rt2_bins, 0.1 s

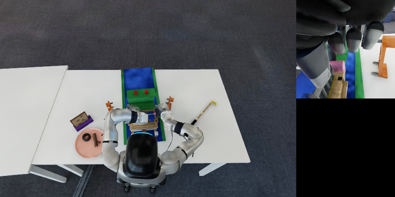R 341 -72 112, -5 25 -97, -99 -17 1, 14, tips -10 -84 122, -12 -111 122, -1 -83 78, 13 -85 73, 29 -88 66. L 317 70 115, -2 6 -100, 99 16 0, 15, tips 22 77 131, 19 104 130, 19 80 82, 32 83 74, 44 86 63. Camera -161 -29 1119, 51 1 -86, 5 -100 2

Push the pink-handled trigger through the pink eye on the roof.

0 127 128 128 129 128 128 255 128 128 128 128 128 128 128 128 128 128 128 128 128 128 128 128 128 128 128 128 128 255 128 128 128 128 128 128 128 128 128 128 128 128 128 128 128
